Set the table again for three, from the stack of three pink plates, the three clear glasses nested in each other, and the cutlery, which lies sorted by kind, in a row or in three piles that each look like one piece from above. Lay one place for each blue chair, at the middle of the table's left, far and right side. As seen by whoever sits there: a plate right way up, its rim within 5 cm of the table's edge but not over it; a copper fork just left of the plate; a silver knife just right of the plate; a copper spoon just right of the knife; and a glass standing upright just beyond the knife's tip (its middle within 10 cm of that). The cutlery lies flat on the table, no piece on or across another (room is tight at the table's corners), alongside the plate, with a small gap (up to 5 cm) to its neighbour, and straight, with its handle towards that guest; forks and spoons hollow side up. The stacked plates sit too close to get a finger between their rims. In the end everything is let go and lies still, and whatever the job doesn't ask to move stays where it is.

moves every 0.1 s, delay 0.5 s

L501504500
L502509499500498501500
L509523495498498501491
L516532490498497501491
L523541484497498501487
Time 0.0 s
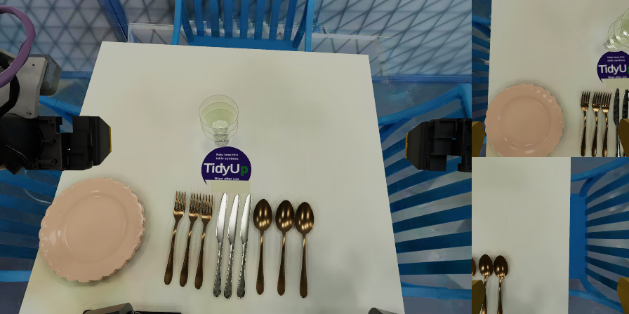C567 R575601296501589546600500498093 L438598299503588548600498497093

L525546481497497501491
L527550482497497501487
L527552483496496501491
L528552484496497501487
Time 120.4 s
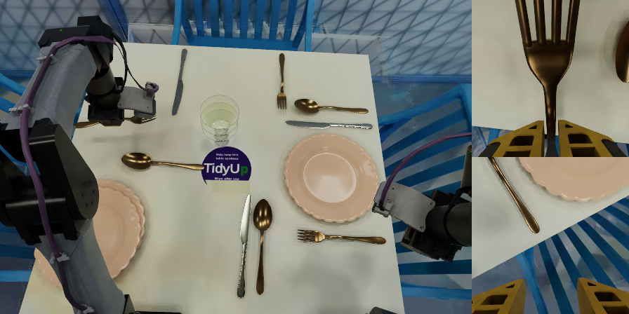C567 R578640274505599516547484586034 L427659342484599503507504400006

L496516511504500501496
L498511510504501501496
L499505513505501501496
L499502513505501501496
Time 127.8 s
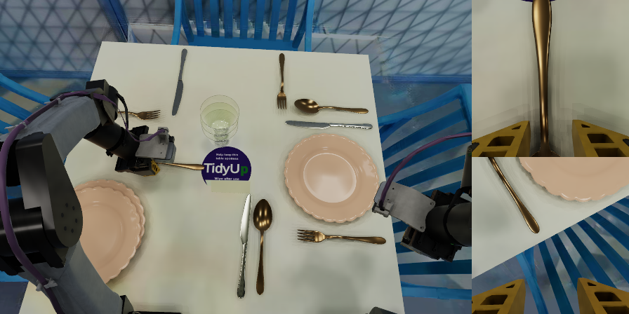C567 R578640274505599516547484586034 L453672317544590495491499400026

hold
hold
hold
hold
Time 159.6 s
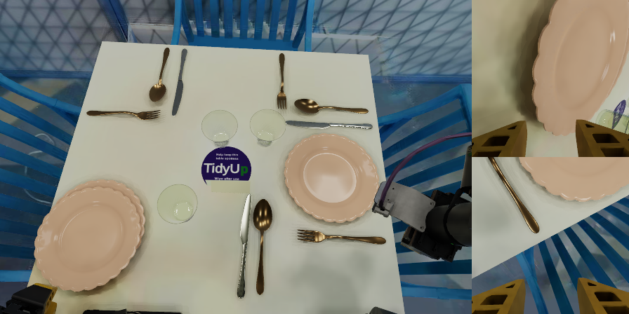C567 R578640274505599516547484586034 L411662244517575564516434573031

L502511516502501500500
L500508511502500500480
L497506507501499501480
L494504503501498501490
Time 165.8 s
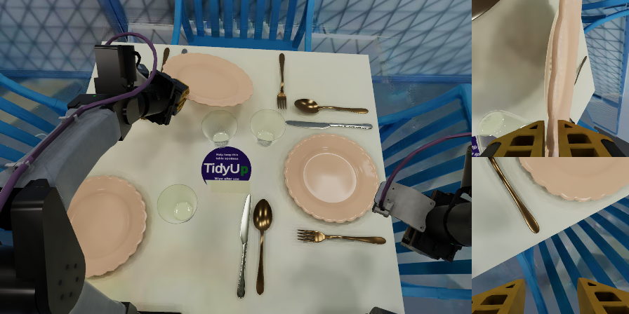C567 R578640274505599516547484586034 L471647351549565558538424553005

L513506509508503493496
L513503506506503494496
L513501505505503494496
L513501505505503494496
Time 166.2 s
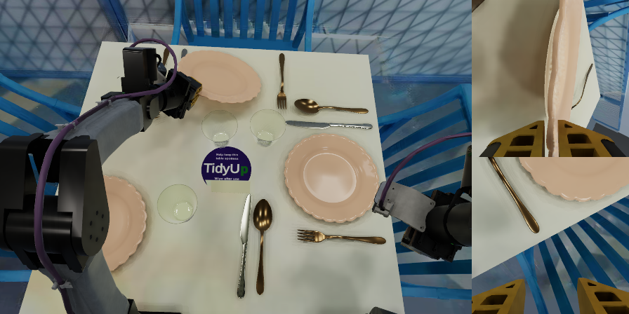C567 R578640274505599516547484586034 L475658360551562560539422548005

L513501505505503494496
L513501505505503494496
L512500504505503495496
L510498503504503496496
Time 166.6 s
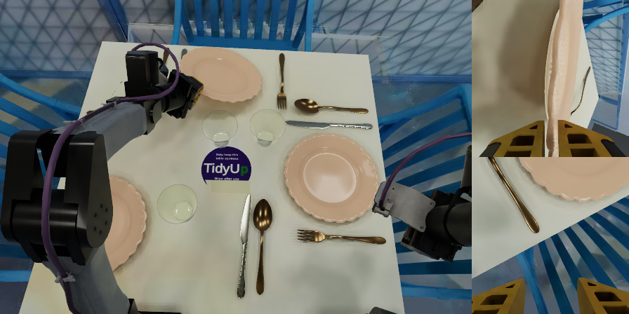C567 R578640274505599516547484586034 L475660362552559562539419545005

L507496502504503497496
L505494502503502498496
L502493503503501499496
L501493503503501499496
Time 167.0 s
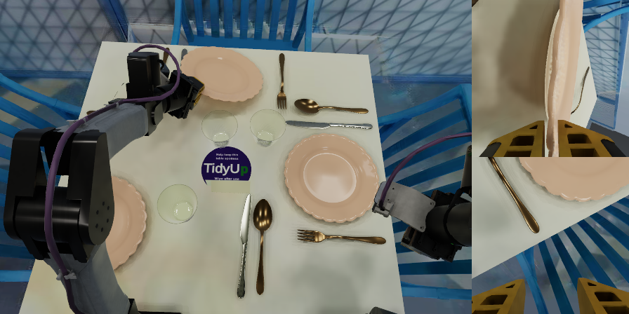C567 R578640274505599516547484586034 L476661363553558563537418544005

L500493504503501500496
L499493504503500500496
L498493504503500500496
L498493504503500500496
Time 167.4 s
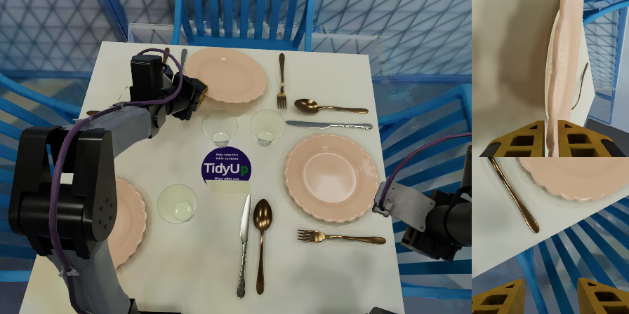C567 R578640274505599516547484586034 L478662363555556562536417543005

L499494504
L498495503
L498495503
L498496502
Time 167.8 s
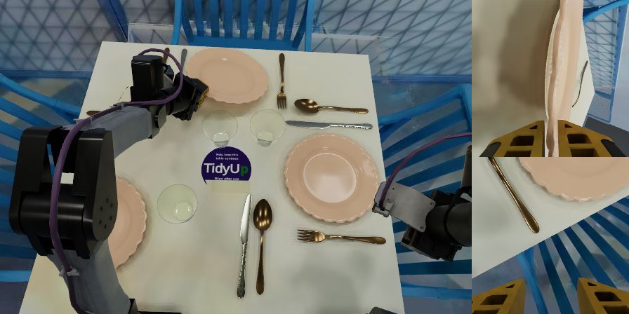C567 R578640274505599516547484586034 L479662362556555561535417543005

L498496502
L498496502
L499496502
L500496502
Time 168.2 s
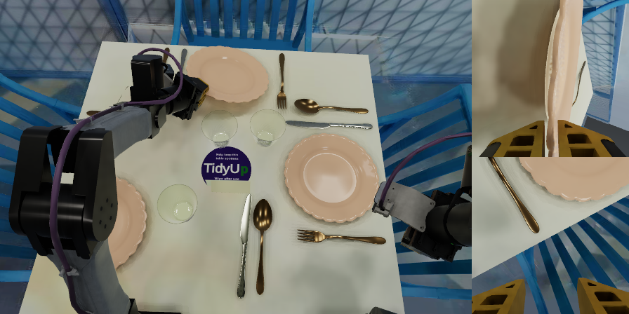C567 R578640274505599516547484586034 L479661363556555562535416542005

L500496502
L500496502
L500496502
L500497502
L500497502
L500497501
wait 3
L499500496502500500508
L498500492
L497508487503500500514
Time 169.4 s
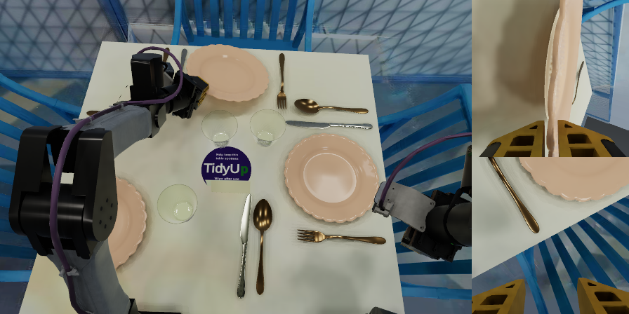C567 R578640274505599516547484586034 L479661363557554562536416541005

L496517482502500500505
L495524484
L496526489499499500500
L496529492497499501500
L495538490494498501500
L495542487491498501500
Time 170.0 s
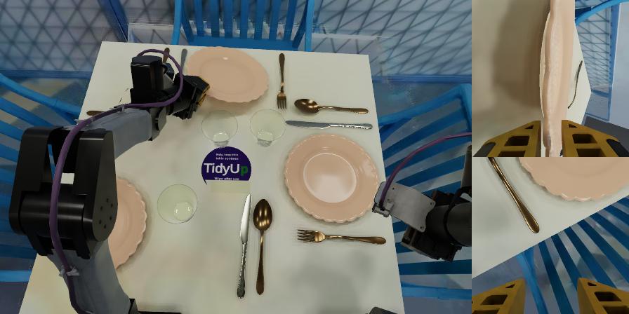C567 R578640274505599516547484586034 L479662362557552563536415538012

L495539485491498501500
L495533486491498501500
L495529487492498501500
L495529487492498501500
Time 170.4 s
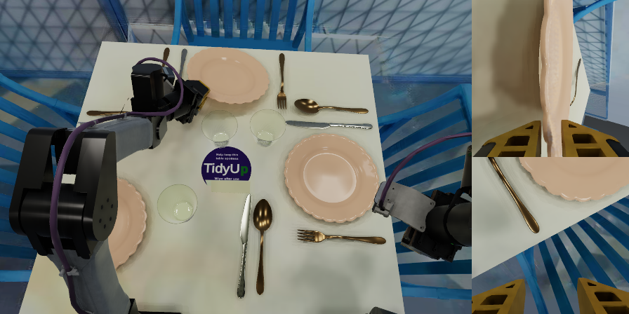C567 R578640274505599516547484586034 L480662362558548566535413533010

L495529487492498501500
L495526488492498501500
L495518492494498501500
L496508497497498501500
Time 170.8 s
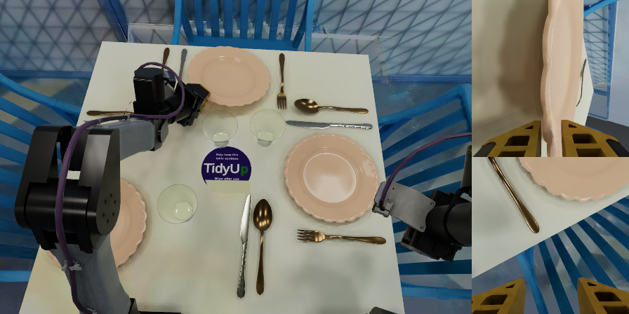C567 R578640274505599516547484586034 L479666362558549565536413534010

L496503499
L497503499
L498502499
L498502499
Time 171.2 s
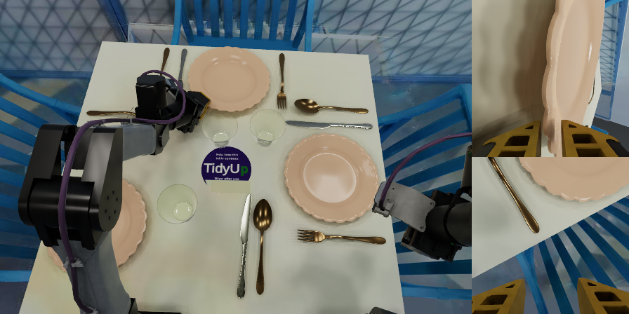C567 R578640274505599516547484586034 L479671359558552563536415538010

hold
hold
hold
hold
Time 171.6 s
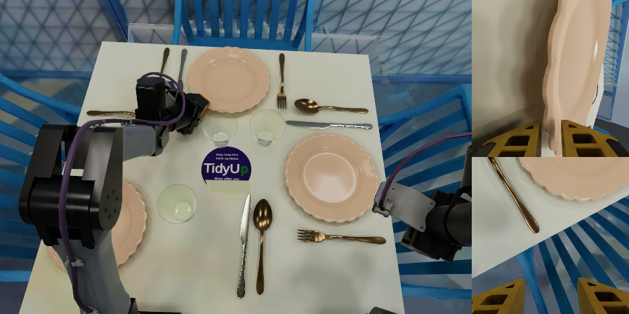C567 R578640274505599516547484586034 L479672358557553563536415539010

hold
hold
hold
hold
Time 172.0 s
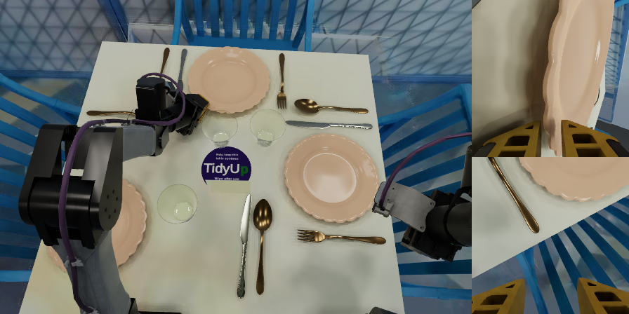C567 R578640274505599516547484586034 L478673358556554563536416540010

L500498500500500499511
L500498500500501500511
L500498500500501500506
L501498500
L501498500
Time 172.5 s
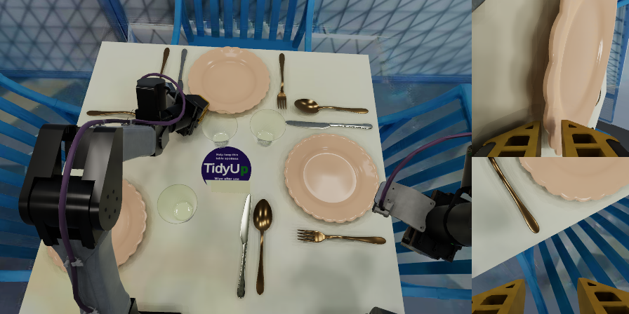C567 R578640274505599516547484586034 L478673358556554563536416540010

hold
L496503492496501503500
L492507484492501506500
L485504474487501508506
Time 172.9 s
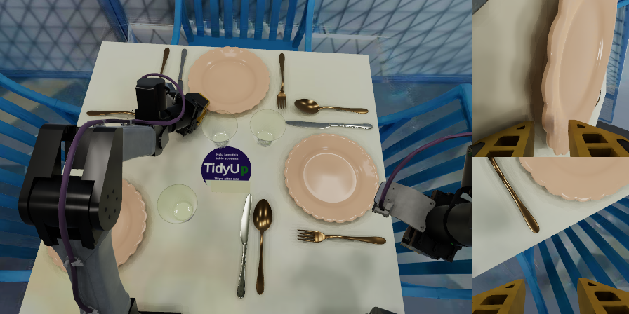C567 R578640274505599516547484586034 L478673358556554563536416541020

L479501466483501510506
L478482464483500509500
L481463466485499508500
L489447459481498514500
L494439452476498521500
L504444447472499530510
L516455439468501536509
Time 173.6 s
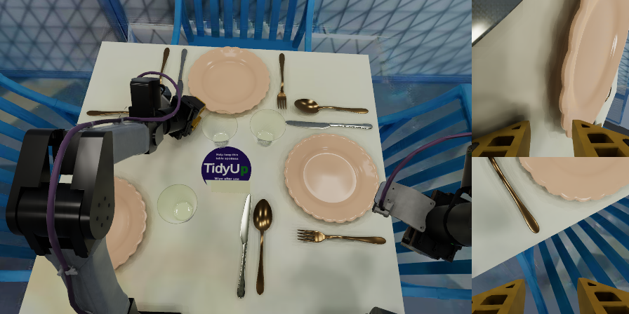C567 R578640274505599516547484586034 L474673352554563556540423549026

L524483443470502532508
L521504452474501527500
L510520467480499519500
L506526482485499514500
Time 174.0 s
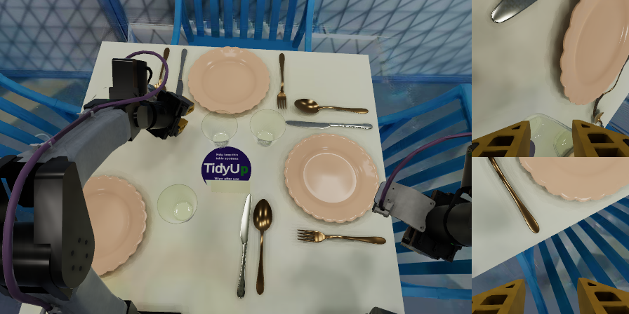C567 R578640274505599516547484586034 L470657343543578545546438564028

L501519490491498509500
L501508496496499506500
L502502498498499505500
L502502498499499504500
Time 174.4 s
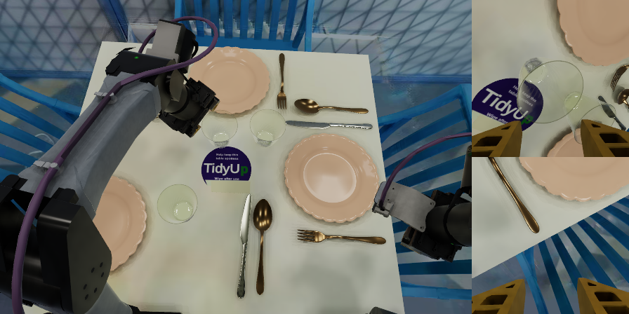C567 R578640274505599516547484586034 L481645332525594525563465570038

L502502499499499504500
L503502498499500504500
L502502498499500503500
L501502499
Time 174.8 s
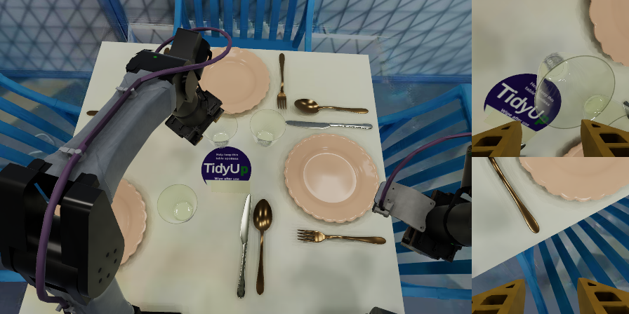C567 R578640274505599516547484586034 L481650329518597517564475573038

L499503500
L499502500
hold
hold
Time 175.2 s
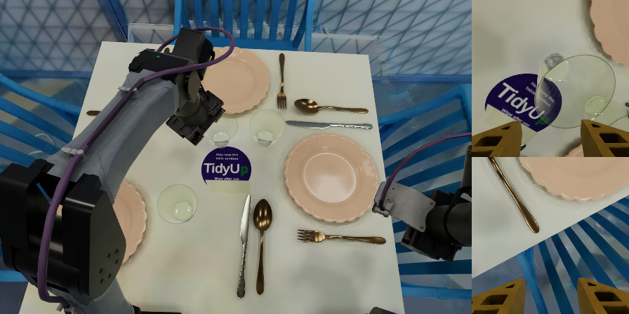C567 R578640274505599516547484586034 L482650329516597517564476573038

hold
L500504502502500499500
L500509505503500498500
L500520504503500499492
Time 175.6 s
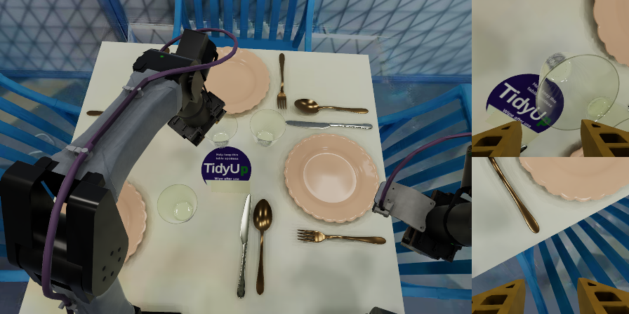C567 R578640274505599516547484586034 L482651329515598516564478573038

L499531502502500499492
L499533500500500499493
L500529500499500500500
L500520502
L500512501
L500508501
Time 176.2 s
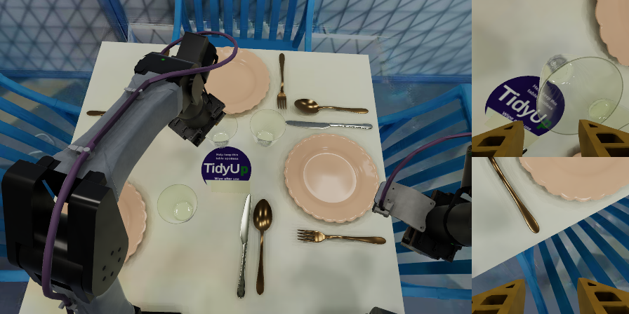C567 R578640274505599516547484586034 L482654328515598517564478573033

L500507500
L499507499
L499508499
L500506499
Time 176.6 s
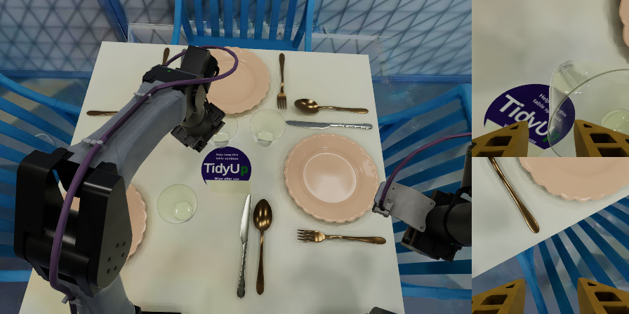C567 R578640274505599516547484586034 L482660328514598514564480574028

L500502501
hold
hold
hold
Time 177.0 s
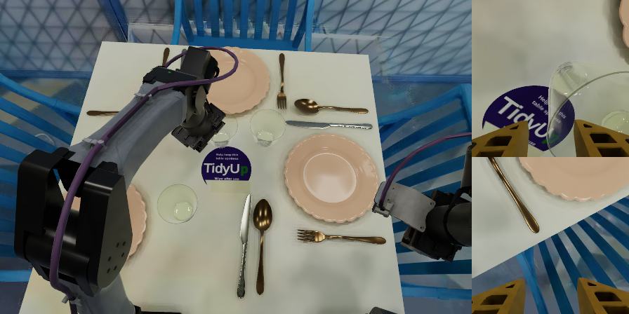C567 R578640274505599516547484586034 L482661328514598515564480574028

hold
hold
L500499499500500500472
L500499499500500500472
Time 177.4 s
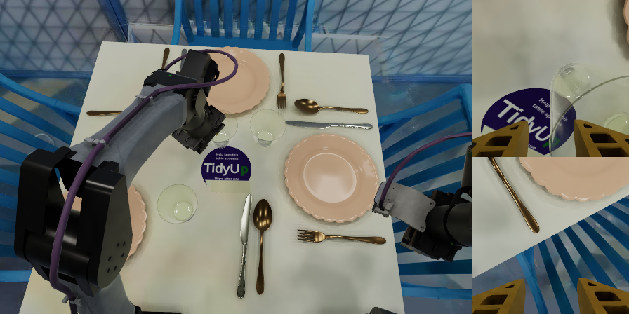C567 R578640274505599516547484586034 L482662328514598516564479574028

L500499500500500500491
L499499499500500500495
L499499499500500500495
L499499499500500500495
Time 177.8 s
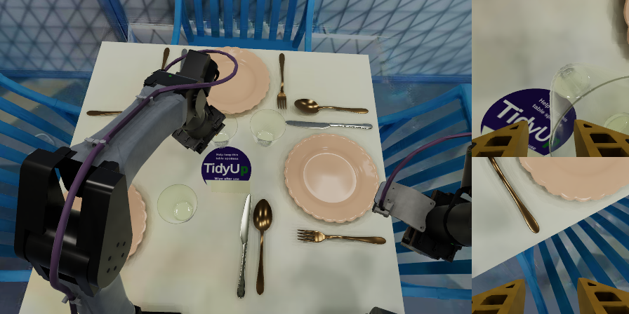C567 R578640274505599516547484586034 L482662328514598516564479574019

L498493494497500500495
L496486489495500501495
L496468492496500501495
L496450494497499501495
L477446509502493499495
L458449520507487498495
L446474521508484498495
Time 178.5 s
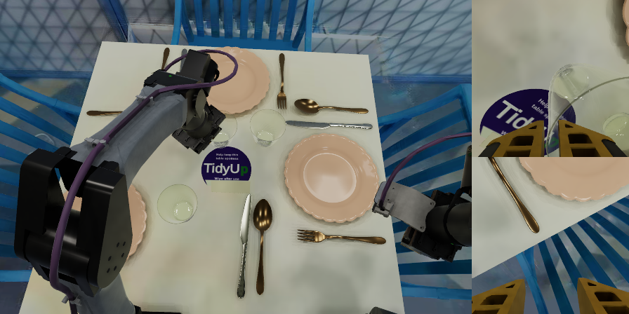C567 R578640274505599516547484586034 L482662328514598516564479574006

L448491520509485498495
L471505513508491498495
L489514509507496499495
L501512507506499499495
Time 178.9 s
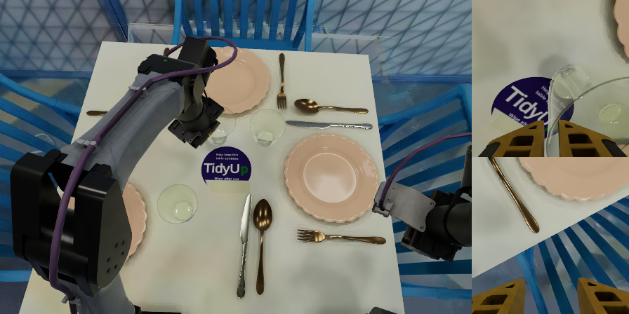C567 R578640274505599516547484586034 L479655328513598513563482576006

L502510507506500499495
L502502509506500499495
L502500508505500499495
L500500500500500500495
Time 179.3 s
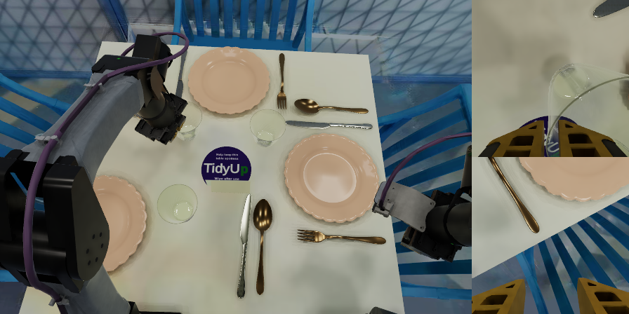C567 R578640274505599516547484586034 L462658329511599513550483585006

L500500500
hold
hold
L500499501500500500519
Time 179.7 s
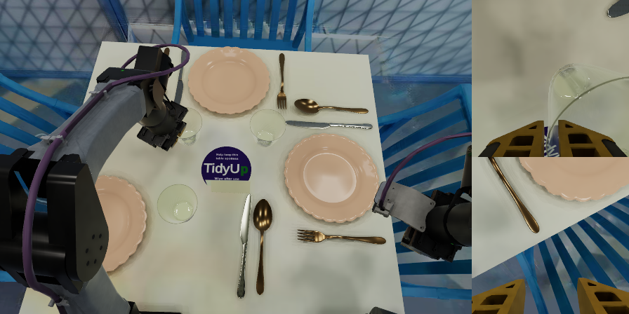C567 R578640274505599516547484586034 L462662329511598514550482585006

L500500501501500500519
L500499501501500500514
hold
hold
hold
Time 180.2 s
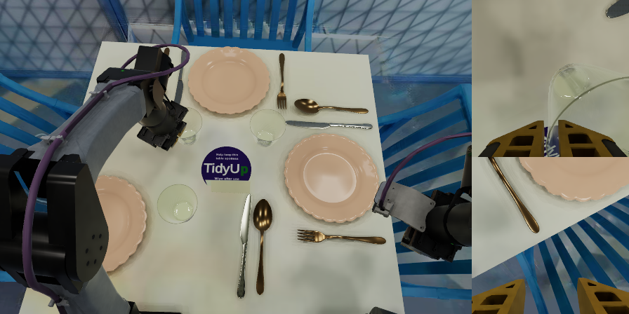C567 R578640274505599516547484586034 L462662329511598515550482585008

L499493494498500500500
L498486489495500501500
L497468492498501500508
L497450497501502499508
L488445492510502496507
L478447480516503494500
L464465456517503492500
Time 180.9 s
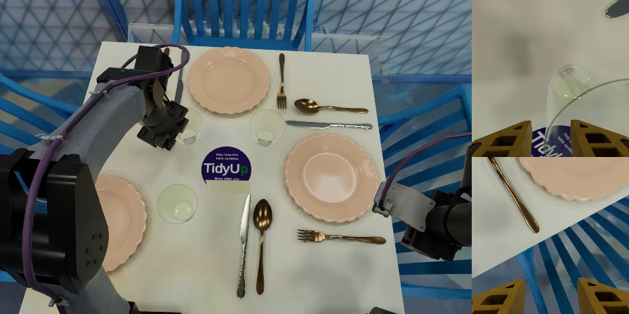C567 R578640274505599516547484586034 L462662329511598514550482585023

L459482447518503491500
L461497442518505491500
L465501443518508491500
L468499445520510491500
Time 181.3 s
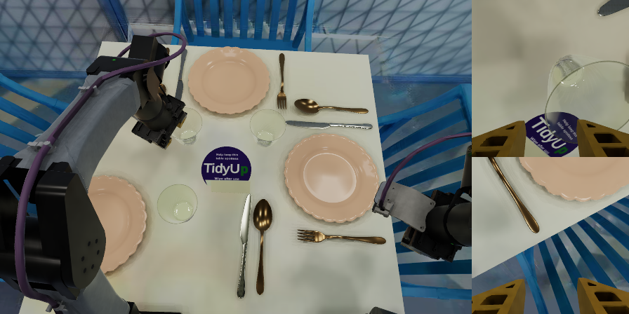C567 R578640274505599516547484586034 L461653326511598515550481585033

L469498445522512491500
L469498445523514493500
L471499443523515495500
L472500441522515496500
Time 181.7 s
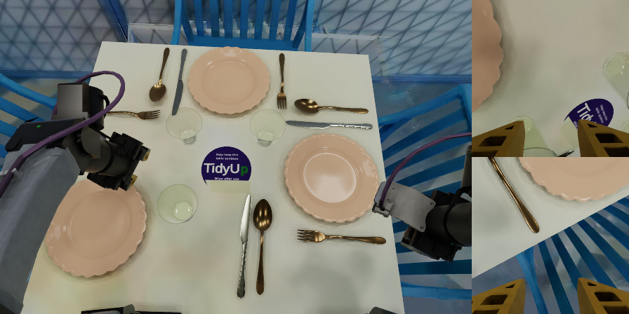C567 R578640274505599516547484586034 L445651303517595525544470585034

L474501440521514496500
L472503442521511496500
L470505445520509496500
L467509458519505499500
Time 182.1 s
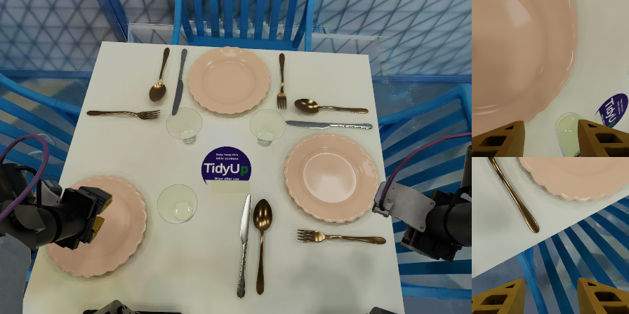C567 R578640274505599516547484586034 L429654282522589541538454580034

L462513469517502503500
L477519493513501503500
L488523511510499503500
L499518519508500502500
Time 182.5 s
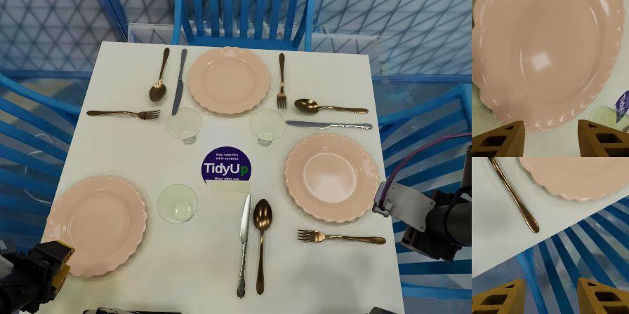C567 R578640274505599516547484586034 L415659259525581553530442575034

L510514522507501498500
L508506517506500497500
L504500512506498498500
L500497509506497498500
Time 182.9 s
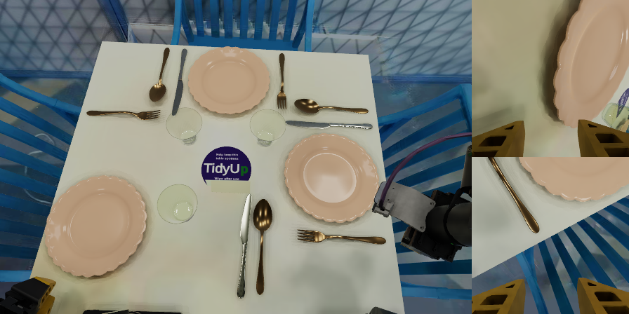C567 R578640274505599516547484586034 L406666247527574561526433570034

L501496509506497498500
L503495509506498497500
L504495508506498497500
L503495507505498497500
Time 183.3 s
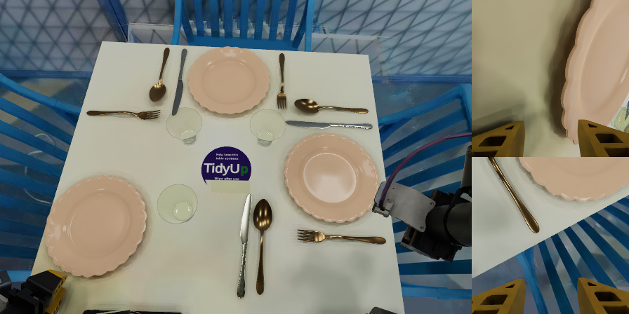C567 R578640274505599516547484586034 L408672251528574561529432568034

L504496505503499497500
L503497503502500498500
L504498502
L504499501
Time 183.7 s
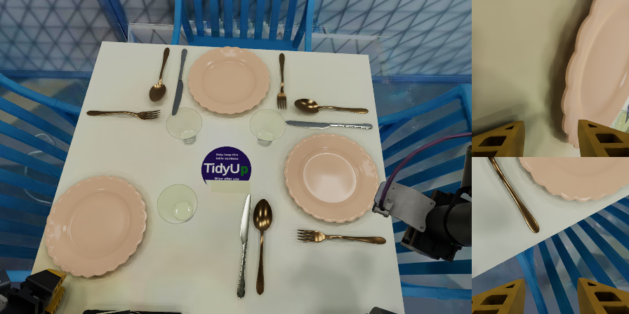C567 R578640274505599516547484586034 L408672251527573563529432567034

L504499500
L503499500
L502499500
hold
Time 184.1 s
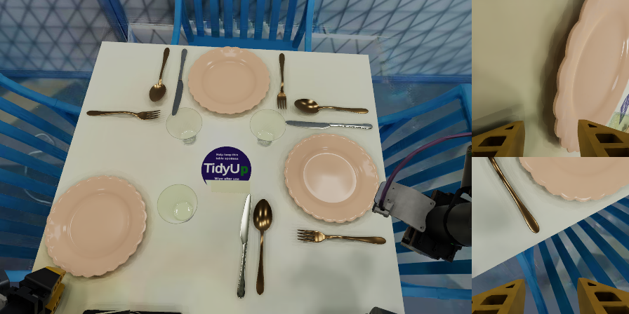C567 R578640274505599516547484586034 L407671253526571566527429565034

hold
hold
hold
L499502504499498500500
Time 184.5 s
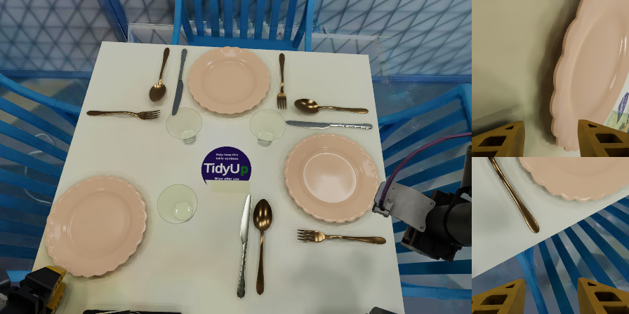C567 R578640274505599516547484586034 L408671253527570566526429565034

L498504509499497501500
L499505514499497501500
L497506517500497504500
L496504516500498506500
L496503515501499507500
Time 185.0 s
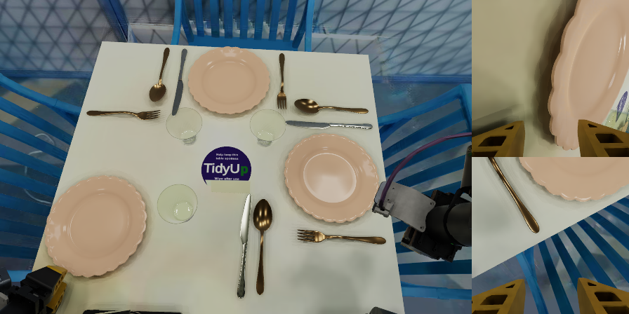C567 R578640274505599516547484586034 L409671253528570566526428565034

L491500510501499508500
L487500506501498508500
L486500503501498508500
L487500502501499509500
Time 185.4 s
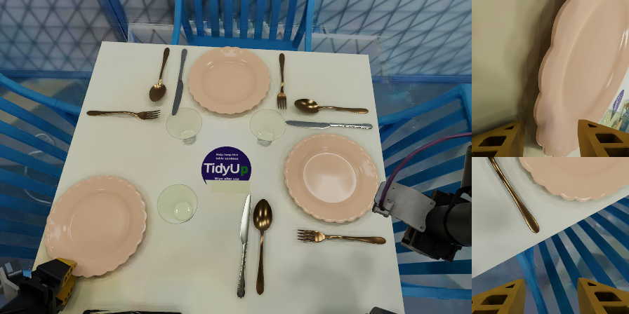C567 R578640274505599516547484586034 L413673257533569565521428566034

L487500502502499509500
L487500502502499509500
L488500502501500508500
L491499501501500506500
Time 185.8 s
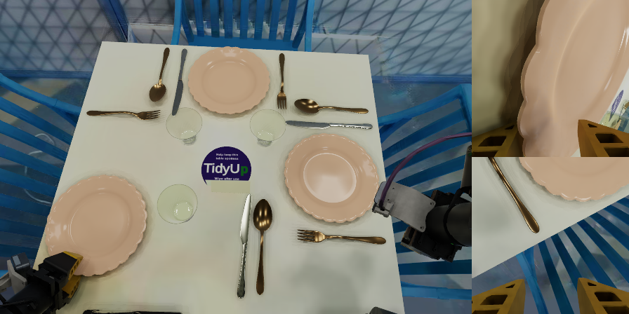C567 R578640274505599516547484586034 L414673260534569564521428566034

L496499500
hold
hold
hold
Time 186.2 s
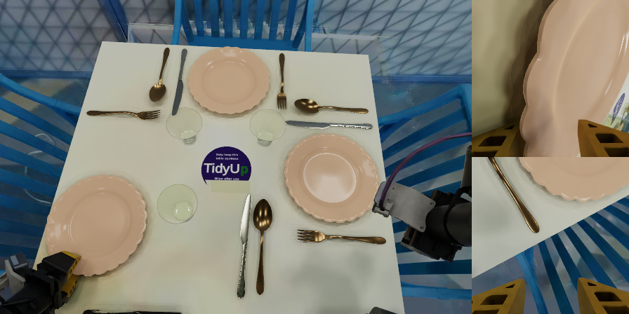C567 R578640274505599516547484586034 L413673260531570565523429566034

hold
L502499504500499499484
L503498508501498498484
L507493511503499497482
